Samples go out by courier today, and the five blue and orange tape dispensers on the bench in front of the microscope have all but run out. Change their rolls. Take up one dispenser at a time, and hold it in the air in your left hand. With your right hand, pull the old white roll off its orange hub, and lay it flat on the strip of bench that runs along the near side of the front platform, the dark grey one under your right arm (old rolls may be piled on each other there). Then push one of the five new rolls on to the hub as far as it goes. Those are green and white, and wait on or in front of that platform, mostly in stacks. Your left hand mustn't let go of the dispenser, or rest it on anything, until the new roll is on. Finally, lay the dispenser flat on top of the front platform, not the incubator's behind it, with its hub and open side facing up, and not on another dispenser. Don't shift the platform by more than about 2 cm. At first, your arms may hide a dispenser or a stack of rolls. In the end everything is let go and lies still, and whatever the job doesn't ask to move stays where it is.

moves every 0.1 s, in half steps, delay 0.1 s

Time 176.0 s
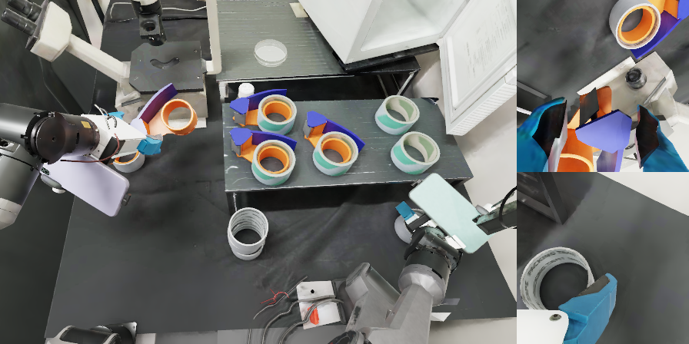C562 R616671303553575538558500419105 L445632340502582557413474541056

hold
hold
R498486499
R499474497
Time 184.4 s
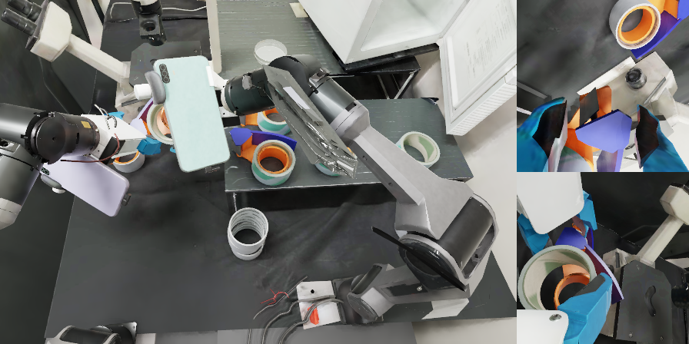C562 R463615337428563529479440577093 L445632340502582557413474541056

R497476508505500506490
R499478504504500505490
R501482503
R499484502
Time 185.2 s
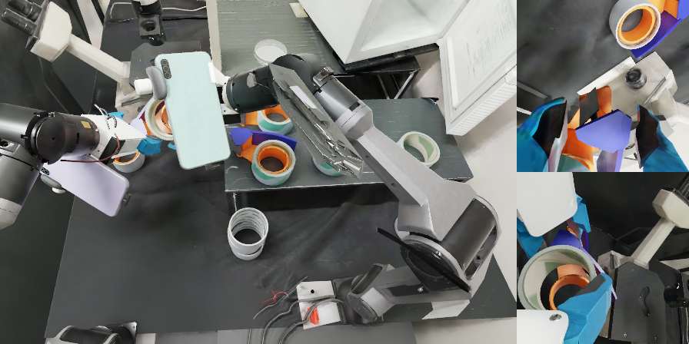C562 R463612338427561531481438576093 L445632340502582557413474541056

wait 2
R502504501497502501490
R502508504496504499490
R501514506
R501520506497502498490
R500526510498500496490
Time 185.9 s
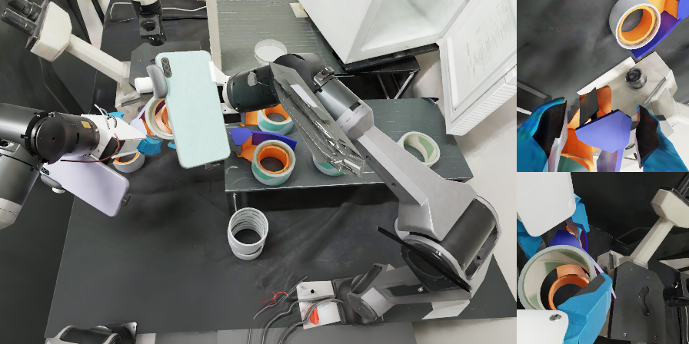C562 R463612338427560531482438576093 L445632340502582557413474541056

R502532511497500493490
R501532516497500493490
R500526517496502495490
R501516523497504498490
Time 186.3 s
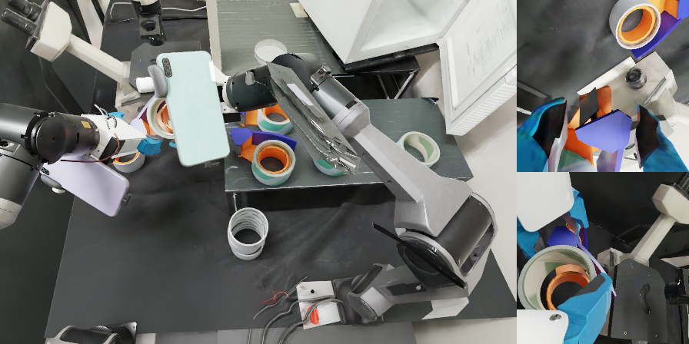C562 R463615340428562531481439577093 L445632340502582557413474541056

R503506527498506499490
R504506522497506501490
R501508516494508501490
R502510518485516504490
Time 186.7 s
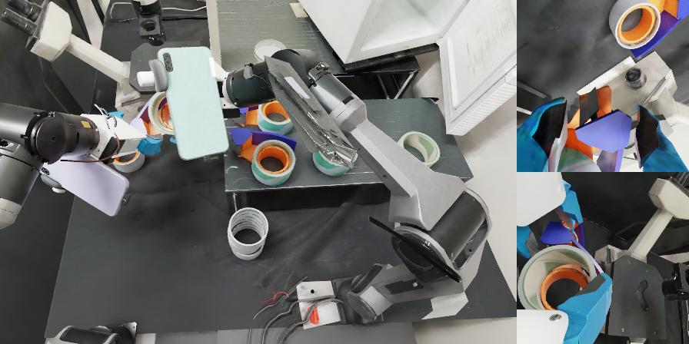C562 R463614342428561532483440578093 L445632340502582558413474541056

R501512523474524509490
R501514523468530512490
R502518521465532512490
R501522516470526508490
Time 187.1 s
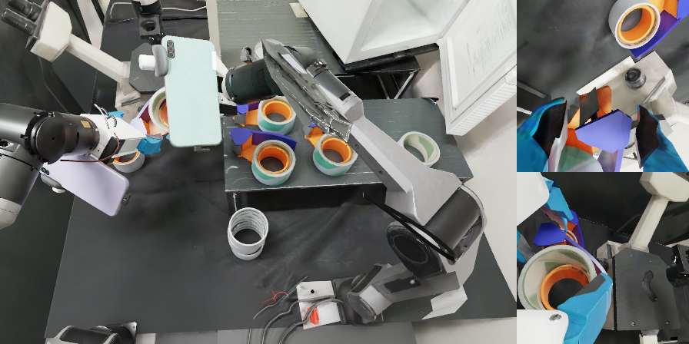C562 R463615344429562533498451587093 L445632341502582558412474540056

R500526510476518503490
R498532511482514502490
R499536512484512499490
R501540513485510497490
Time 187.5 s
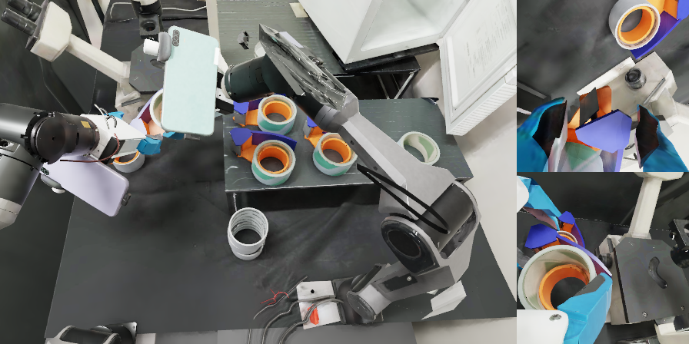C562 R463617346430563533507461592093 L445632340502582557413473541056

R501542516485510497490
R503538514491506496490
R502532511493504495490
R501520506
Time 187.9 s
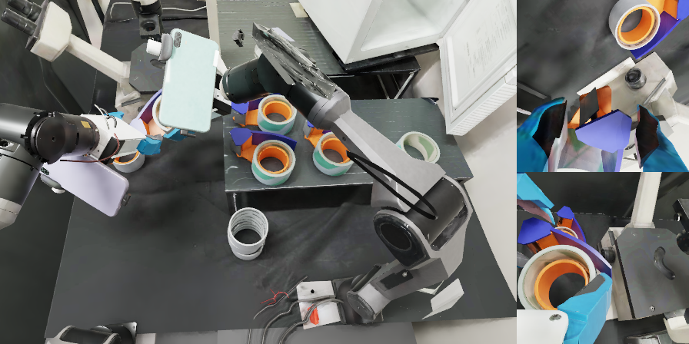C562 R463622348431565532510465593093 L445632340502582557413473541056

R502512501
R502510501
R503512499
R503512499
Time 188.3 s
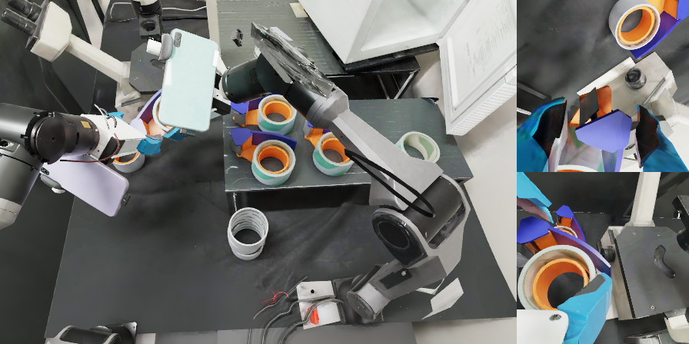C562 R463622348432566532510465593093 L445632340502582557413473541056

R503510499
R503512499
R503512499
R501510498
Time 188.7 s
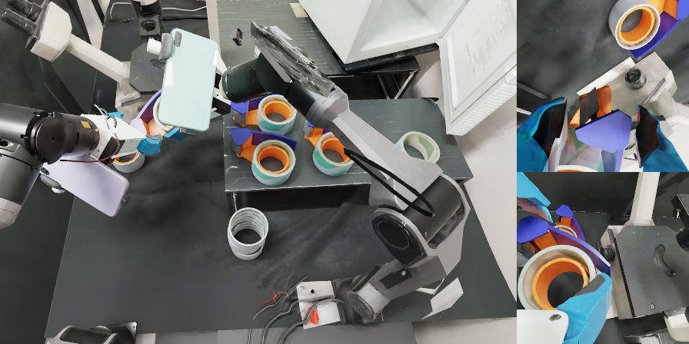C562 R463622348432566532511466593093 L445632340502582557413473541056

R501508498
R499504497
R499502497
hold
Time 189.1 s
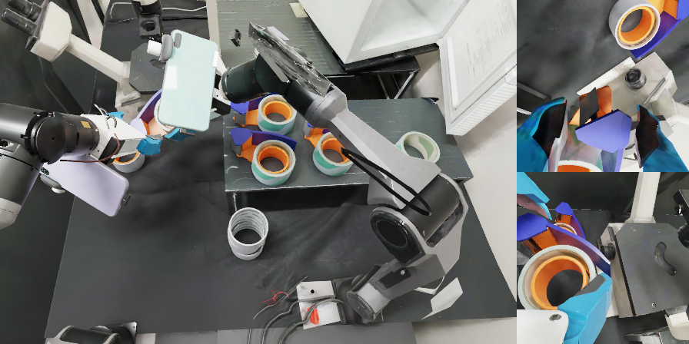C562 R463623348433567532510466593093 L445632340502582557413473541056

hold
R499500497500500500514
R501500496500500500511
R500486493500500500508
R501474488
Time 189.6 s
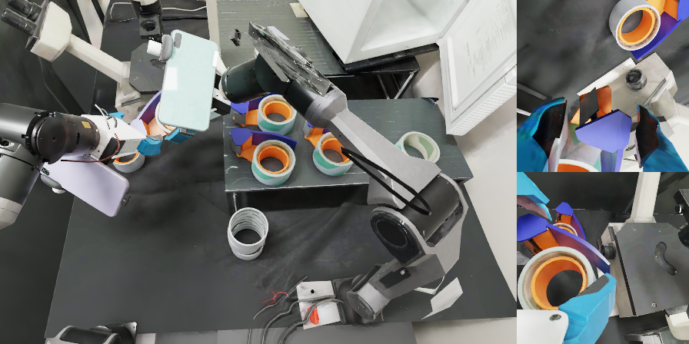C562 R463623348433567532511466593103 L445633340502582557413474541056

R501464484 L500496500
R502460480499502502500 L500496500
R506466487500510507500 L500496500
R509474494500516510500 L500496500
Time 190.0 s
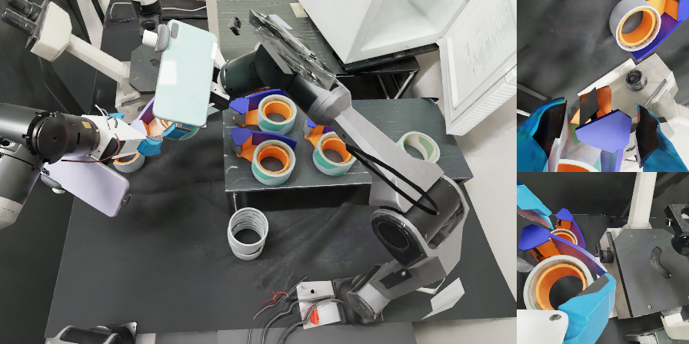C562 R463616346432565533513466593103 L445633340502582557413474541056

R515480510504532519460 L500496500
R517486524506546526460
R519486532508554535460
R518480534508556537475
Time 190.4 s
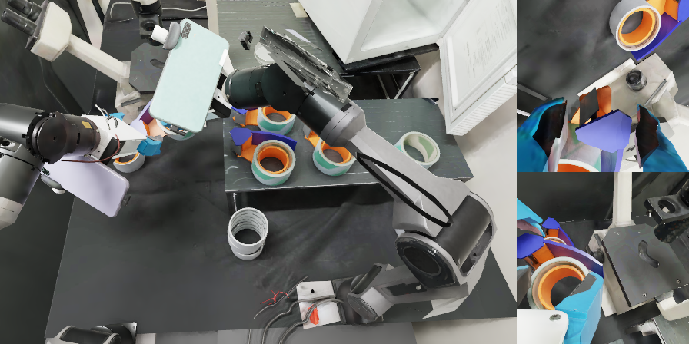C562 R465614348434557549537467587056 L445633340502582557413474541056

R514480529507546532487
R510482521507534525500
R507494515504520512500
R505506511501510506500
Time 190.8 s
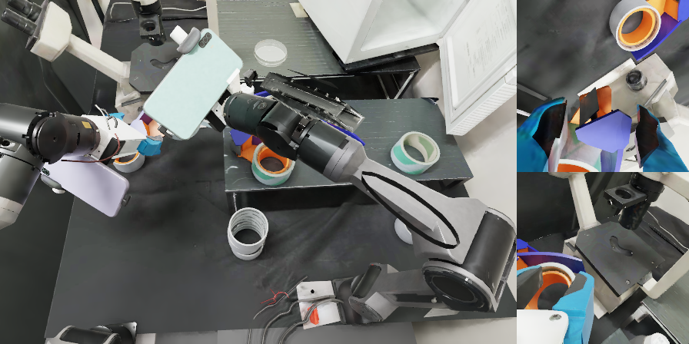C562 R467612352440546566560471575043 L445633340502582557413474541056

R502524511499504497500
R500540514496502495500
R499554519494502491500
R500562522492502490500
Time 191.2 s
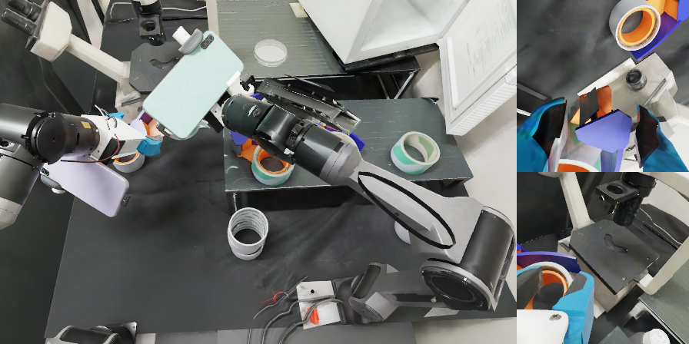C562 R467615353442548566561472574043 L445633340502582557413473541056

R502554518494502491500
R501540516496502495500
R502524511
R503514507
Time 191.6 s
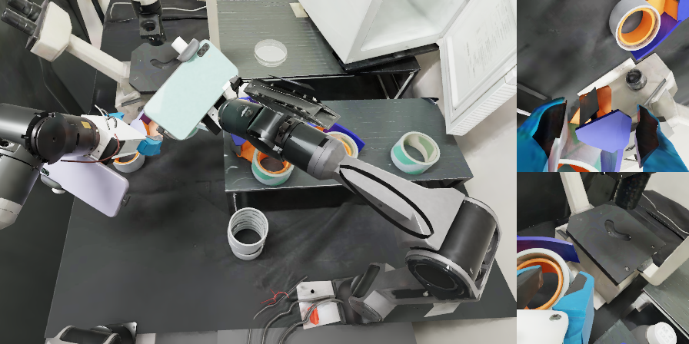C562 R467622355445552565561472574043 L445633340502582557413474541056

R503510507
R502512504
R502512504
R502512504
R502510504499500497460
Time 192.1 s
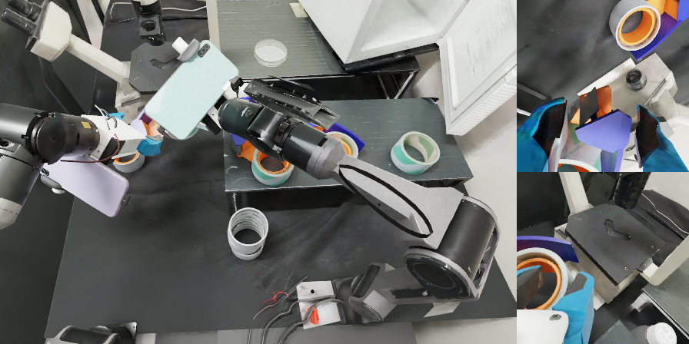C562 R467622356444551565561472574043 L445633340502582557413474541056

R502506501499500497460
R502504501501500498473
R500498500498502503482
R500498500497502505482
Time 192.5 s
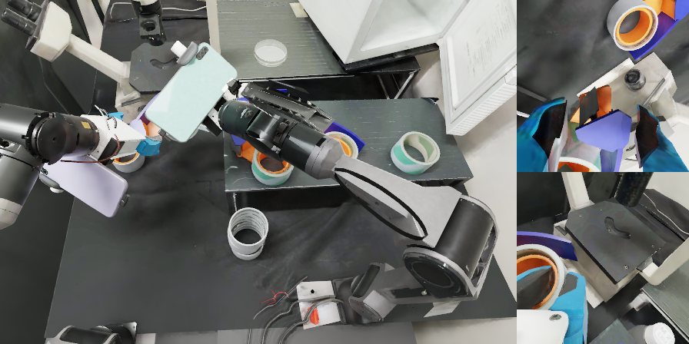C562 R467623356445552565559469575017 L444633340501582557414472542056

R500498500498502503483
R502498501498502503483
R502498501498502503483
hold
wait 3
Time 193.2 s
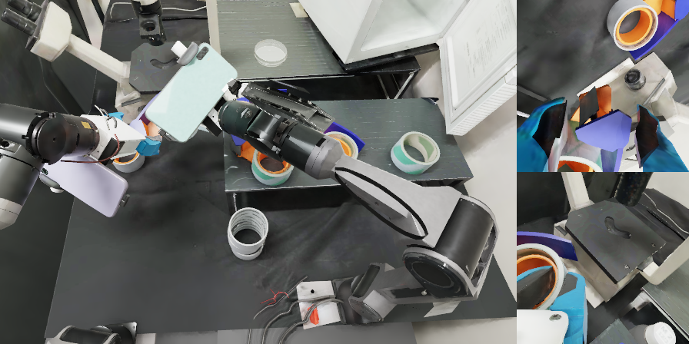C562 R468624356445552565559470575017 L444633340501582557414472542056

L502500501498498499527
L502500501498498499527
R497494501 L500500500500500500521
R492488497507496497490 L498510496497508508500
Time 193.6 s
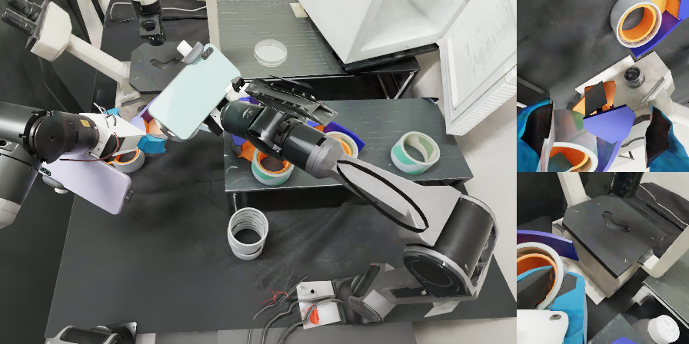C562 R469625356446553565563474573016 L446631341503581558410477537081

R491488496508494496490 L493512495498510511500
R492488497507496497490 L493512495498508511500
R494488498507496497490 L493512495497506508500
R496492499504496498490 L495510497
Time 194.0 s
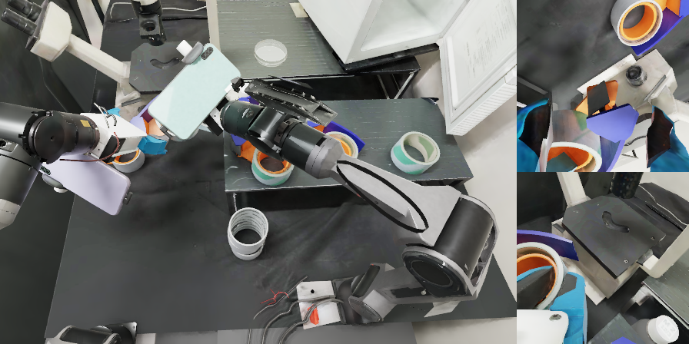C562 R468625356446553565562472574016 L446631341503581558412474541081

R497494501 L494508498
R498496499 L490508486
L485508473
L473504445
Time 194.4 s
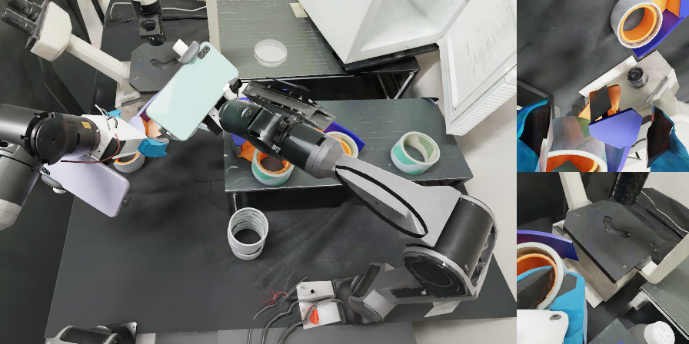C562 R468623356445552565560470574016 L445633339503582557413474542081

L461494422
R511490502497506505490 L448500423496500502500
R519478504493510510490 L444510433491504506500
R550456505485520521490 L429534468483510510500
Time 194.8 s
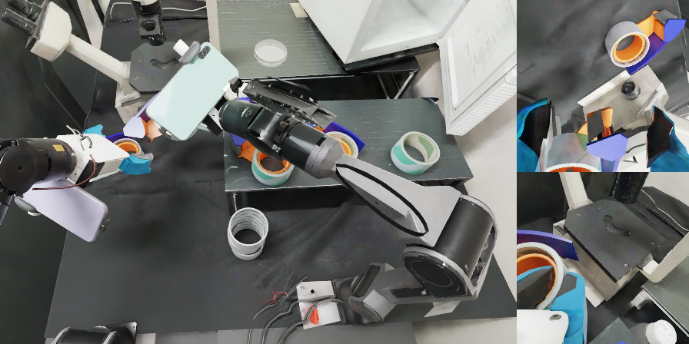C562 R468624356446553565562472574016 L436632328500583556414471542081

R576434509478530531490 L415550497477516516500
R616420514472540537490 L401566534476524517500
R640422516469544537490 L397574558475532515500
R656442520472544530490 L399578573482536509500
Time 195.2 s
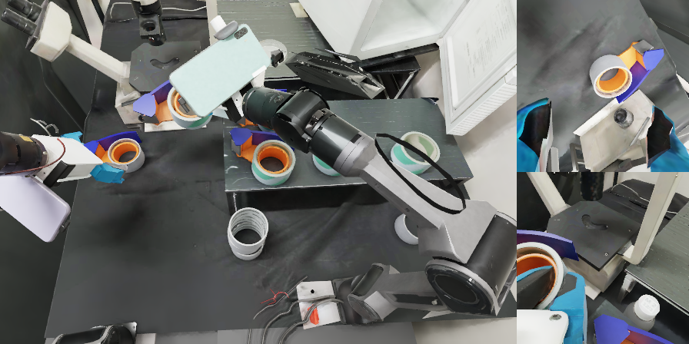C562 R484612358450553569578493562016 L420642330497589545422470555081

R663460520475542522490 L401578580487538505500
R666480520480538511490 L416570576492536502500
R668492521484536506490 L427560571497532501500
R667498518487534501490 L451540554501524498500
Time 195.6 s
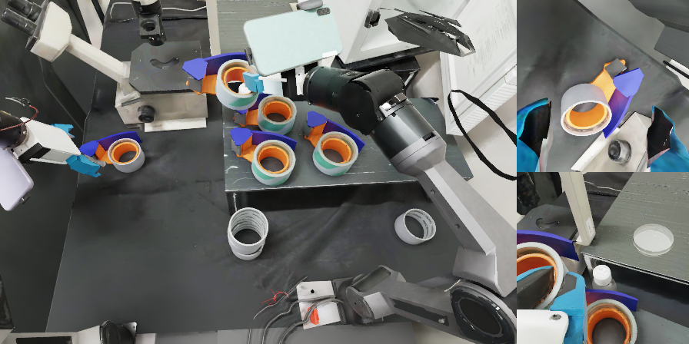C562 R512607362462557573591508541016 L403656342503593537436473572081

R666500517489532498490 L469526537502516497500
R664502516489532498490 L489510524502508497500
R664502516490534500490 L498500513
R662506515491534503490 L504496508
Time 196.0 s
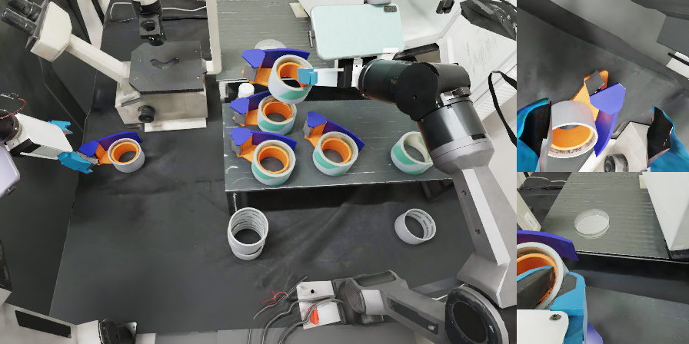C562 R541607366478562575597508522016 L399660346506593537441473576081

R661508513492532504490 L507496505
R653522503491522496490 L505498503
R645538493489514488490 L506498502
R613564481486500478490 L504498501
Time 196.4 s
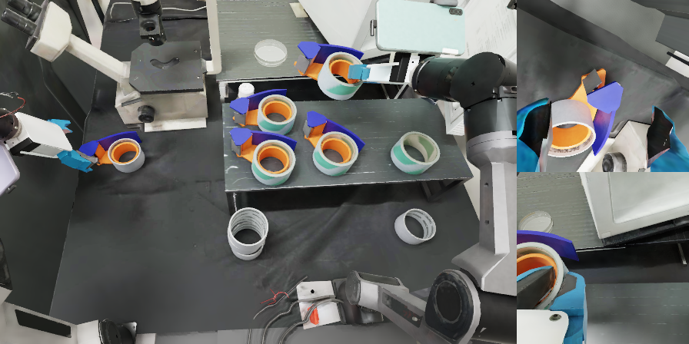C562 R568608367492565576600506505016 L399659347506592538441473576081

R584582473485490475490 L504500501
R545602480487488484490
R519614486488490492490
R505598496494496498490
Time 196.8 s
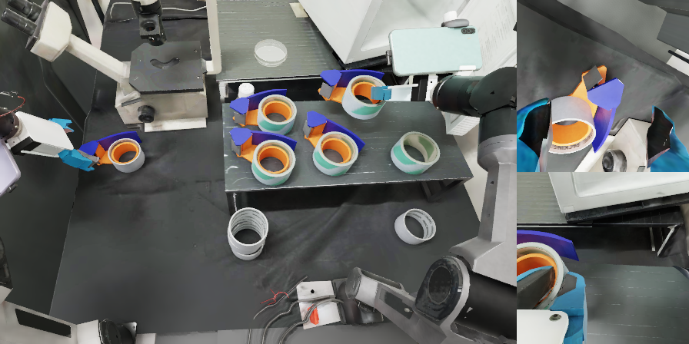C562 R579622364496570571599495511016 L400659347507592538441473576081

R503576502
R504550505
R504534505
R501522503
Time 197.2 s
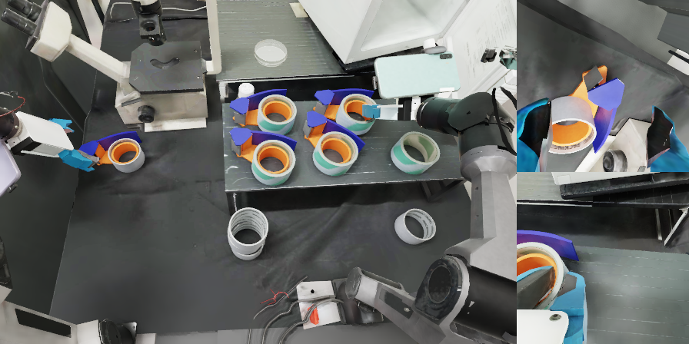C562 R579632364495571571599494512016 L400659347507592538441473576081

R502516501
R501512498
R499512497
R499512497
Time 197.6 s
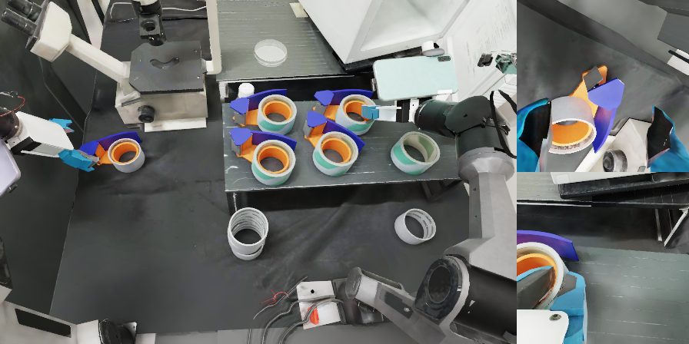C562 R579632364496570571599494512016 L400659347507592538441473576081

R501512498
R499510497498502503528
R499508497499500502528
R499508497499500502521
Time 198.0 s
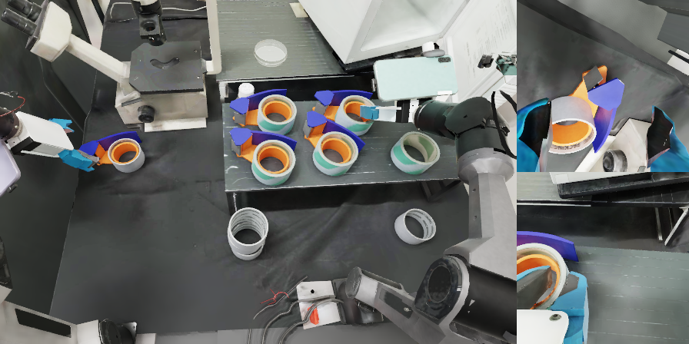C562 R579632365495570572599495511040 L400659347507592538441473576081

R499510494
R499510494
R498508496
R498506496
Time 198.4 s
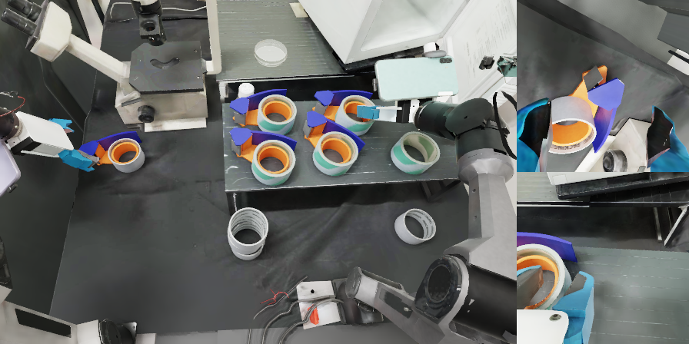C562 R579633364495570572599496511043 L400659347507592538441473576081

R498506496
R497504498
R497504498
R497502498
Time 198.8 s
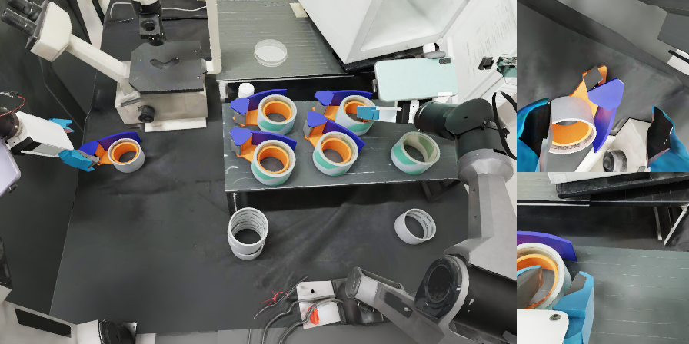C562 R579633364495570571599495511043 L400659347507592538441473576081

hold
L500508500498502499500
L502516501496504499500
L504540505492506497500
L504560508489508495500
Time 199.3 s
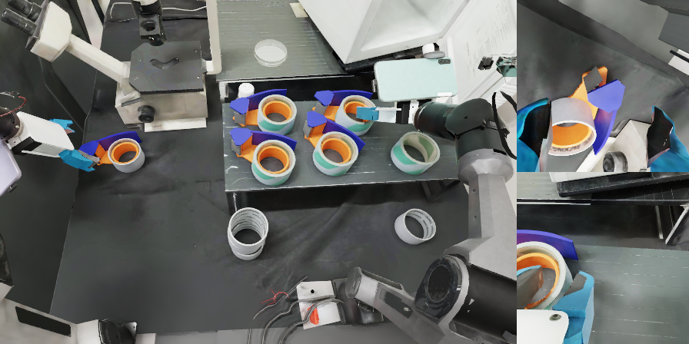C562 R579633364495570571599496511043 L400662347508593536441475577081

L504566508491508496500
L504562508495506497500
L502544508
L500534510
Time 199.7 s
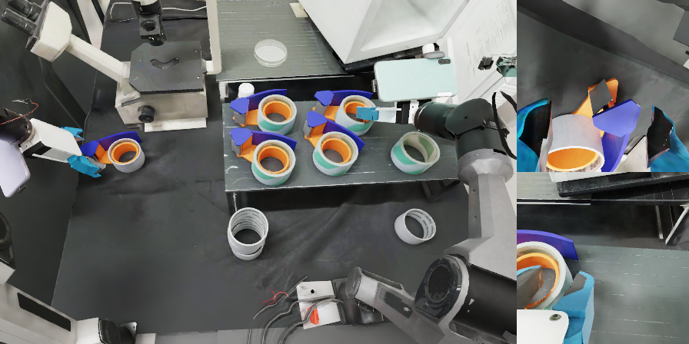C562 R579633364495570571599496511043 L400672348512594531443481580081

R500490500 L500520507
R500478500 L499512504
R502448501 L502506501
R503422502 L500504500
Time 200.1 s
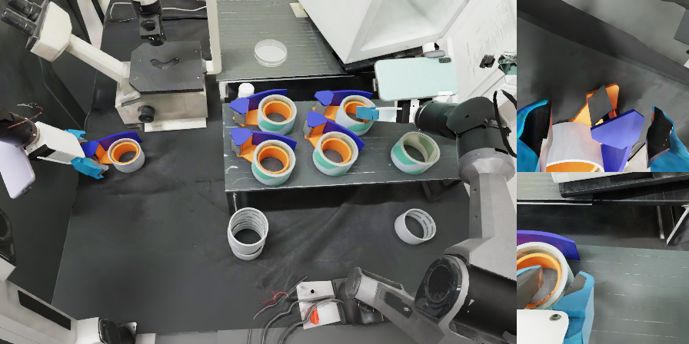C562 R579631364494570571599496512043 L400674349512594532443480580081

R493412495499498497500
R484416489499496494500
R450438473497488491540 L500502500500500500460
R422456461496480488540 L500502500500500500460
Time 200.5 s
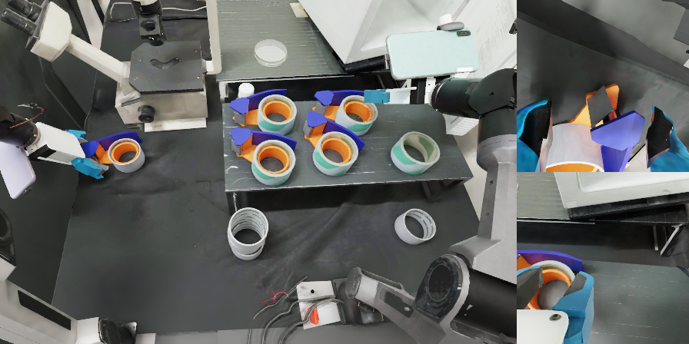C562 R576617363494571571599494515058 L400674349512594533443479580067

R393472448498470489540 L505502496498500499460
R375476441501464488532 L506504495497500501470
R365482439503462492519 L505490493498500499470
R363492435502460494506 L505478493498500499470
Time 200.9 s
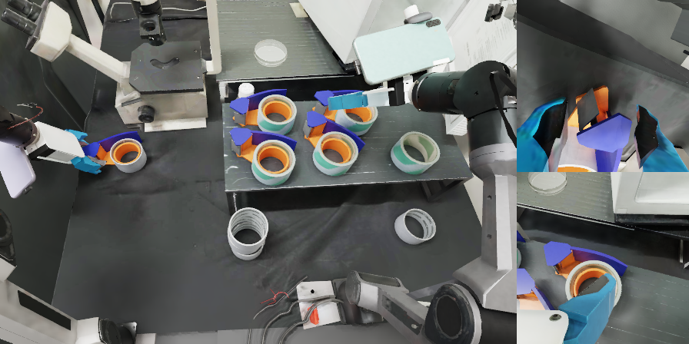C562 R555613354484572568593488535109 L400674350511594533443479580055

R364500433502460497500 L502452494501500503490
R367502433502458497500 L498426496504500508490
R368504434505456496500 L512416486506502516490
R369502436508456496500 L528414473507506525490
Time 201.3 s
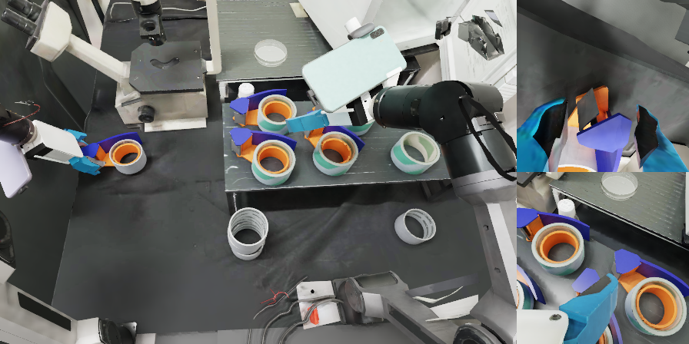C562 R531614343468573561580487558109 L401668347510594531445479581055

R369502436511454495500 L563420451508496520490
R369500439512452496500 L587426436508486513490
R369504439512452496500 L603430432514476505490
R368508438512454496500 L611432433517470500490
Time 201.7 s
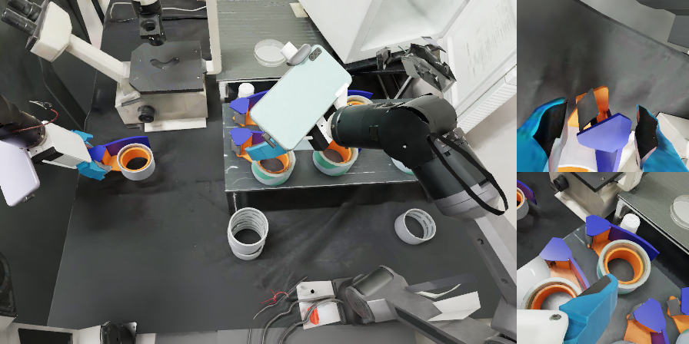C562 R508616330453572552560482578109 L416658335502595532445474579055

R367520440509458497500 L613438435523468491490
R370528442506462499500 L615442436525468485490
R385530448502472501500 L601446445527472482490
R400528455498480503500 L590450458526476479490
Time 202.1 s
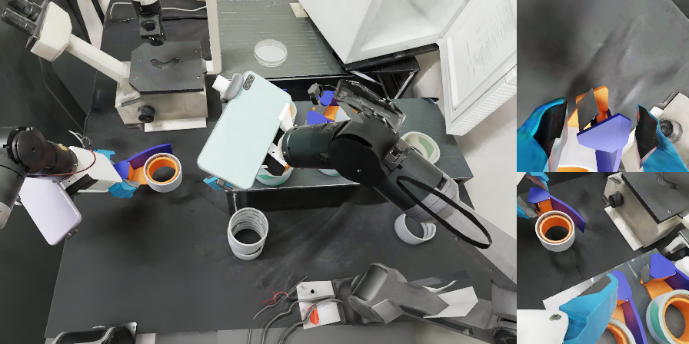C562 R487621318443572540538480590109 L436651320501592539432472568055

R428520470497490505500 L561456479524482483490
R450512485497496505500 L541462494522486486490
R472500498 L518468510517492492490
R485496504 L505470518514494497490
